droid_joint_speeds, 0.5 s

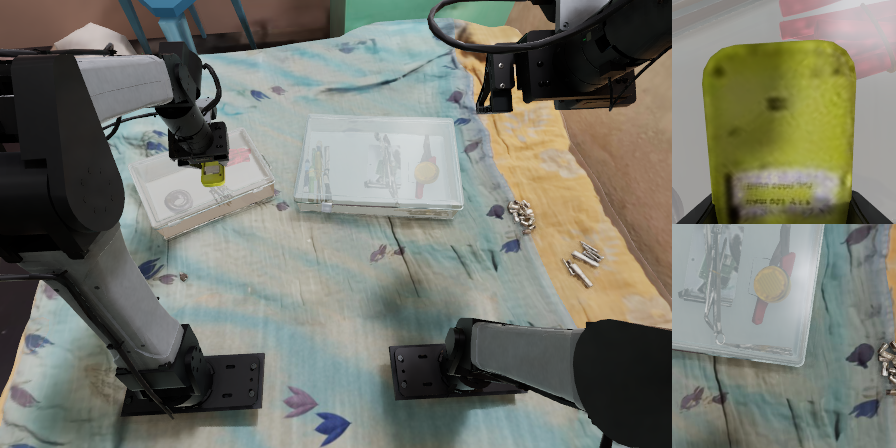R joints -12 76 98 -84 -5 -12, 273 -251 346, 47 0 -88, 2 -100 1, 98. L joints 1 111 80 -45 -3 -6, 411 226 94, 23 5 -97, 14 -99 -2, 46. Camera -34 -3 603, 49 -4 -87, -5 -100 1

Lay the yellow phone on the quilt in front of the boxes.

[0.00, 0.00, 0.00, 0.00, 0.00, 0.00, 0.00, -0.16, -0.34, -0.15, -0.17, 0.08, 0.38, 1.00]
